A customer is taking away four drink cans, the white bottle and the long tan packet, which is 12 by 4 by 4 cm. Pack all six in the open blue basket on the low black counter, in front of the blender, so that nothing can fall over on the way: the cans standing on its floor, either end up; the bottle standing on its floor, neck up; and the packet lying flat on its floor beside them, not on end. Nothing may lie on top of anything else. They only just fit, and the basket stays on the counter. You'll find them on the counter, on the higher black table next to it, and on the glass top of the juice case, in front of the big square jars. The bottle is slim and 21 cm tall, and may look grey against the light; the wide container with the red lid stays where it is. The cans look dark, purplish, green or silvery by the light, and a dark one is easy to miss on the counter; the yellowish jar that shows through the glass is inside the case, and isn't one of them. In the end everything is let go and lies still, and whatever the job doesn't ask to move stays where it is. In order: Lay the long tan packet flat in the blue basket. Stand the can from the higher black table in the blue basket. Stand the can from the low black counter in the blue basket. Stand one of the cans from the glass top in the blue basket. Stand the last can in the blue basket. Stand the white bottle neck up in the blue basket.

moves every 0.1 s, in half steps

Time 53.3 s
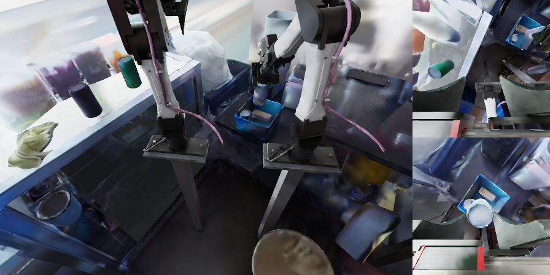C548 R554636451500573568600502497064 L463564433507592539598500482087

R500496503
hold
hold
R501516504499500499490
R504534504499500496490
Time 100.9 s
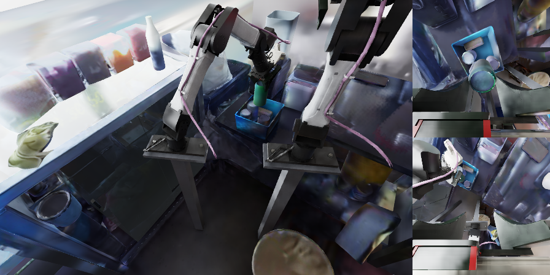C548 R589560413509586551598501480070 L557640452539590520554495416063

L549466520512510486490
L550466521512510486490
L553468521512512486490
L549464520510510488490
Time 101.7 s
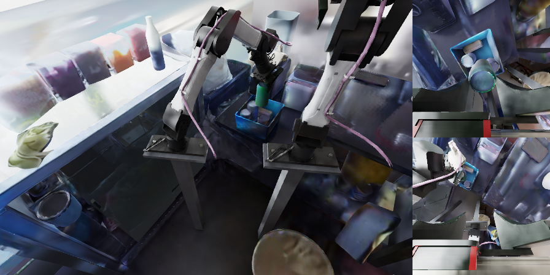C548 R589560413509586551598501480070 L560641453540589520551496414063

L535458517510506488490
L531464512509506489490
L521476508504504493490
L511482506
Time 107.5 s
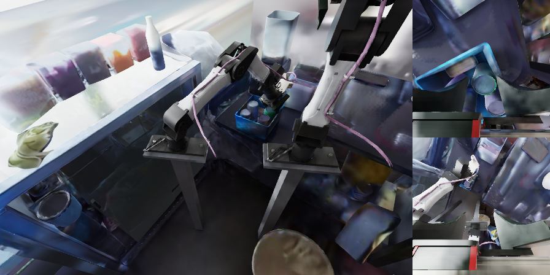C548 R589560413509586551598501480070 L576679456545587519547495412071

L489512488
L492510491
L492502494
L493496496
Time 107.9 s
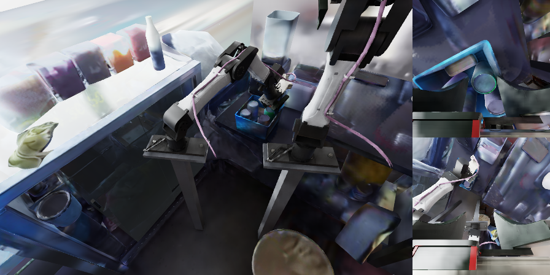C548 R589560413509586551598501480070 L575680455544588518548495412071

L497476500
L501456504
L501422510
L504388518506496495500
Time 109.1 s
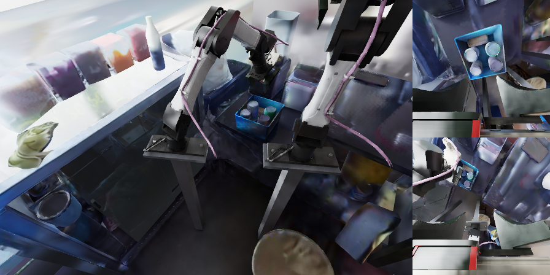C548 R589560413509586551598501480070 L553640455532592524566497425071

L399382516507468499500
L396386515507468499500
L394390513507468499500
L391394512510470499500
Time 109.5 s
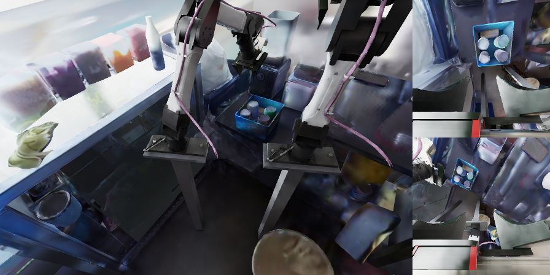C548 R589560413509586551598501480070 L536623456526592529577499436071

L389396511510470499500
L388398510510470499500
L388400510511470497500
L388400507513470499500
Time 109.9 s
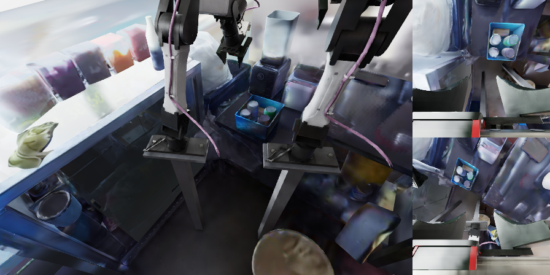C548 R589560413509586551598501480070 L518608457521591536585501448071

L388402504513470499500
L388402504516468499500
L388402507517468498500
L388398507518468499500
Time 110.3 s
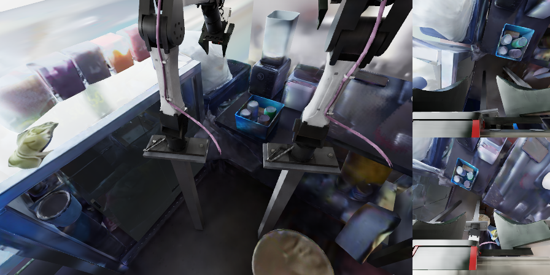C548 R589560413509586551598501480070 L500595456514590543593504463071

L388392507521468499500
L391384510526470498500
L389380505528470498500
L390380503527470499500
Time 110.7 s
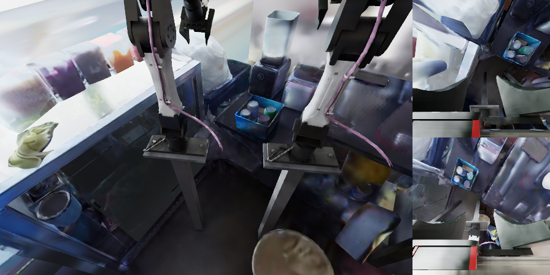C548 R589560413509586551598501480070 L482581456506586551598506480071

L391386501525470501500
L391390501527470502500
L395400500525472504500
L400404499525474504500
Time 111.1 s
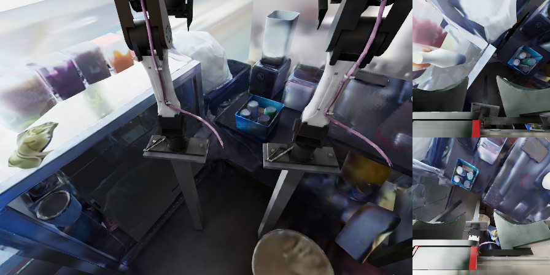C548 R589560413509586551598501480070 L465567456496581559600507498071

L408412502524476505500
L412420503523476503500
L421432506520480503500
L429446509516482502500
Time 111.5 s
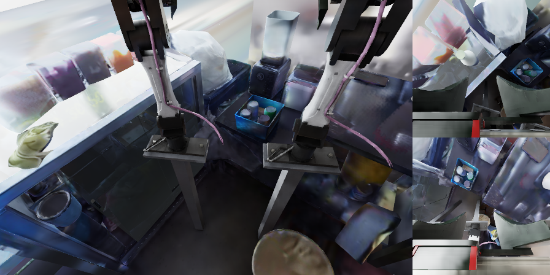C548 R589560413509586551598501480070 L451557457486574566599507513071

L445462511513488502500
L456476517508490500500
L461482520506494500500
L465482522508494500500
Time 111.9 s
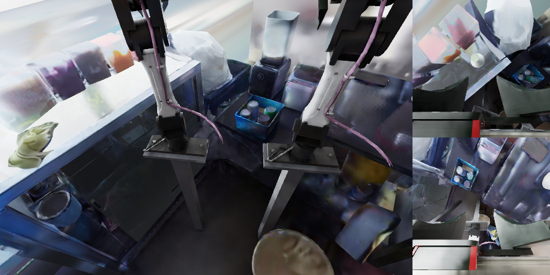C548 R589560413509586551598501480070 L444554458481573566598506520071

L473482518508496500500
L477482516508498500500
L483482516508498500500
L482482519508498500500
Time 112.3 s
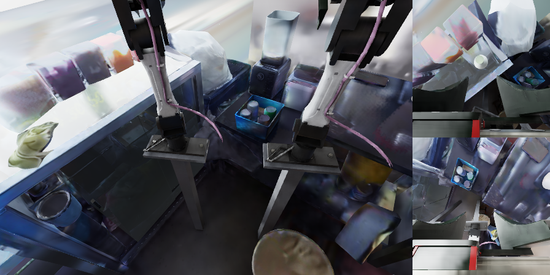C548 R589560413509586551598501480070 L441554459480572566597506523071

L481480521508498500500
L478480521510498499500
L483482516507498499500
L488484514507500499500
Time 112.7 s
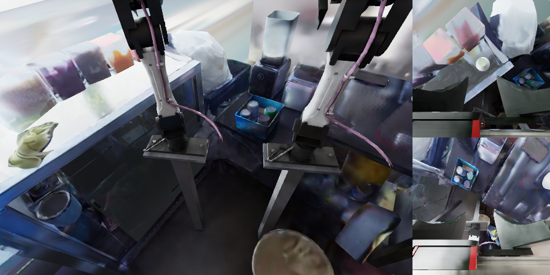C548 R589560413509586551598501480070 L439554460479572567597506524071

L494484511507502499500
L494486508506502500500
L494486508506502500500
L493486510506500500500
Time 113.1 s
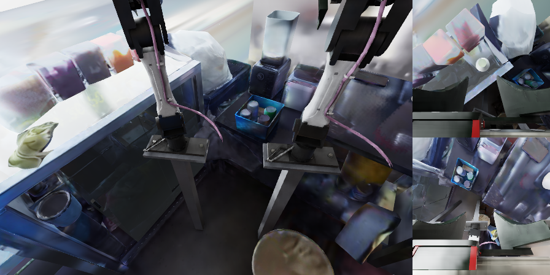C548 R589560413509586551598501480070 L439553461479571567597505524071

L494488508
L497492506
L498496504
L500498503
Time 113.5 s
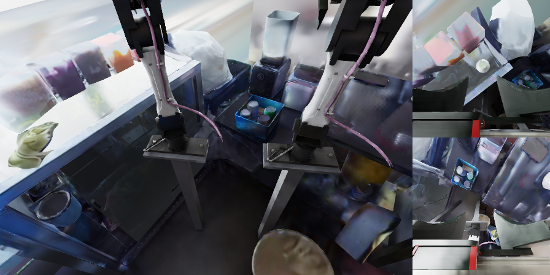C548 R589560413509586551598501480070 L438552461480570568597504524071

L499498501
hold
hold
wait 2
L497514508501500501513
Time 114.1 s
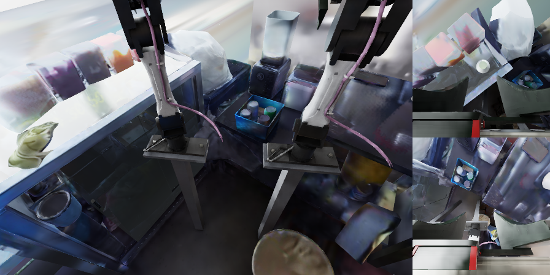C548 R589560413509586551598501480070 L438551462479569569597505524074

L494526517501500501513
L492548518497500500508
L494560511493500498500
L495554510493500498500
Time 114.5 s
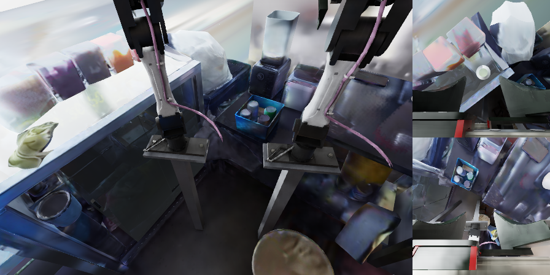C548 R589560413509586551598501480070 L436556467479567571597505524084

L498544504494500500500
L500532500
L500532497493500498500
L499530499
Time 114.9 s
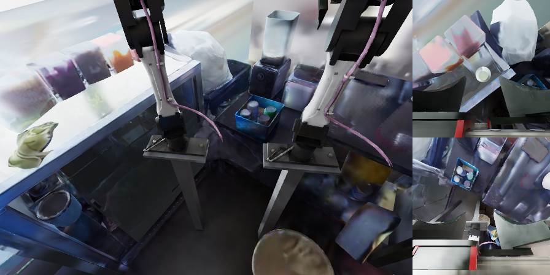C548 R589560413509586551598501480070 L436559469479567571597505524084

L499532501
L500538503493500498500
L500540503493500498500
L500540503493500498500
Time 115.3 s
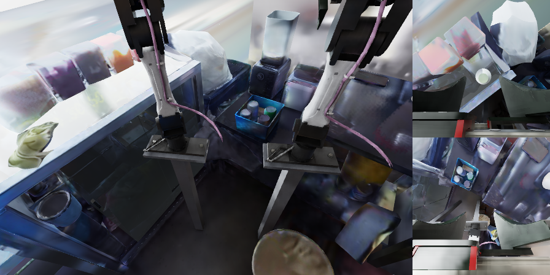C548 R589560413509586551598501480070 L435560470478567571597505525084

L500538500493500498500
L502534496493500498500
L500530494493500498500
L502526493493500498500
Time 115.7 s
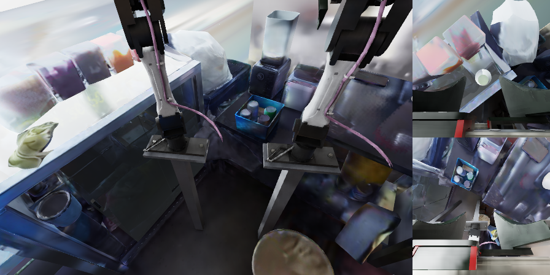C548 R589560413509586551598501480070 L435562470479567571597505525084

L502524493493500498500
L502524493493500498500
L502518496494500500500
L502510496
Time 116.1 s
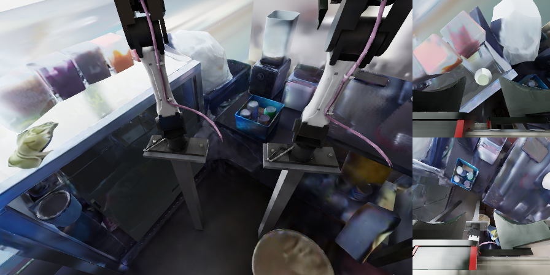C548 R589560413509586551598501480070 L435564470479569570597505524084

L500504497
hold
hold
hold
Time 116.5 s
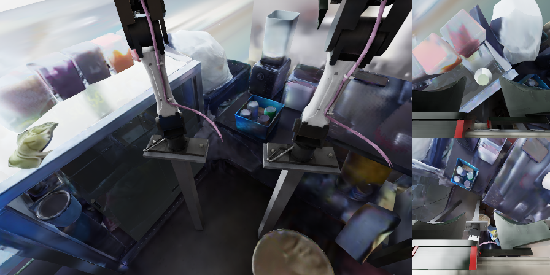C548 R589560413509586551598501480070 L435565470479569569597505524084

L501498499500500500460
L501498499500500500460
L501498499500500500460
L501498499500500500460
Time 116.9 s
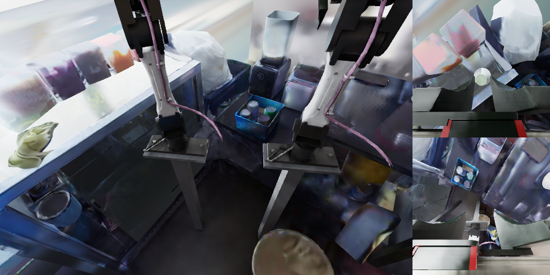C548 R589560413509586551598501480070 L435565470479569569597505524037

L501498499500500500464
L501498499500500500464
L501498499500500500464
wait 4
L501490501
L500482503
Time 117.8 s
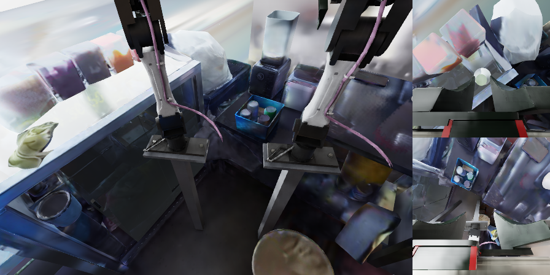C548 R589560413509586551598501480070 L435565469479570568597505524037

L501462507
L501442518504502499490
L513428523510506499490
L528426521514510498490
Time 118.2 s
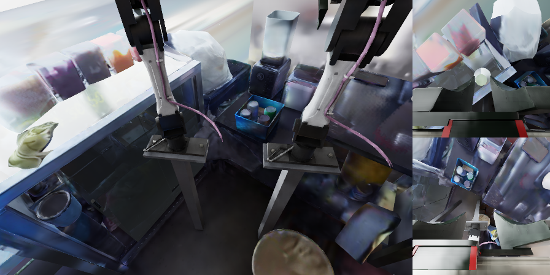C548 R589560413509586551598501480070 L436559469480572566597505524037

L549438511516516496490
L571452508516520493490
L585464500514524492490
L589462490514522492490
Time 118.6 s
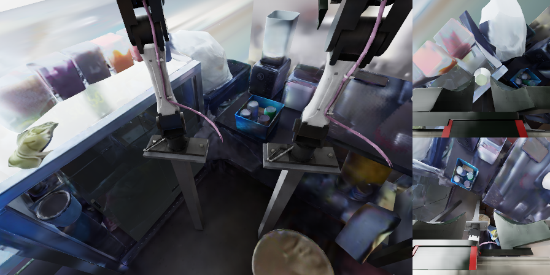C548 R589560413509586551598501480070 L446556470489570570599503513037

L590464481514522492490
L591468480513520490490
L588478483512520489490
L587486484512518489490
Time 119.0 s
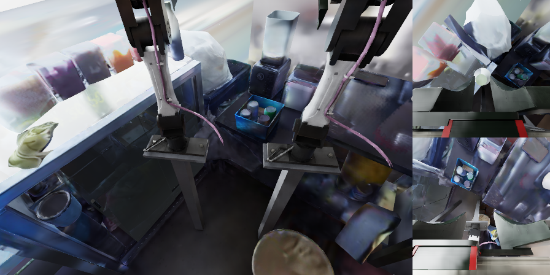C548 R589560413509586551598501480070 L460554467499569573600500501037

L587492484510518490490
L587492481510518490490
L587494481510518490490
L584498481509516489490
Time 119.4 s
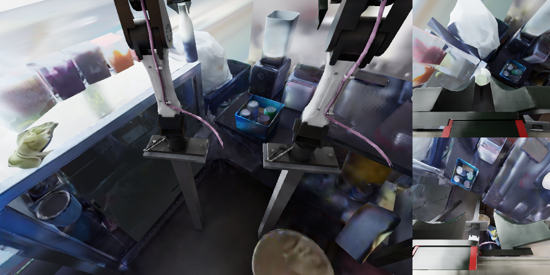C548 R589560413509586551598501480070 L475556464510568573599497489037

L581502481507516490490
L580506482507514490490
L577508485509514492490
L577510485507514493490
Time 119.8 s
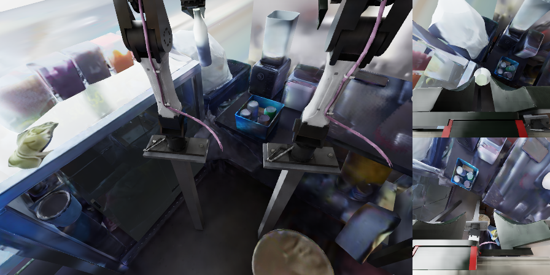C548 R589560413509586551598501480070 L489561462520567571597495478037

L574514485507514493490
L571516488507512493490
L568518488506512495490
L567518489506512495490
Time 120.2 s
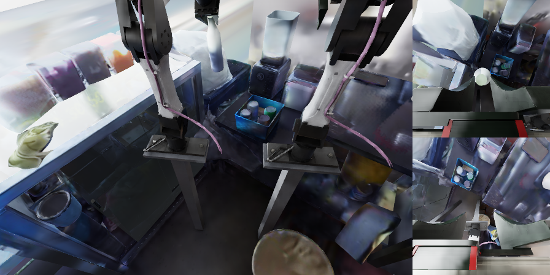C548 R589560413509586551598501480070 L502567460528567569594494468037

L568522491507512496490
L567526492507510496490
L565530491507510496490
L564532492506510497490
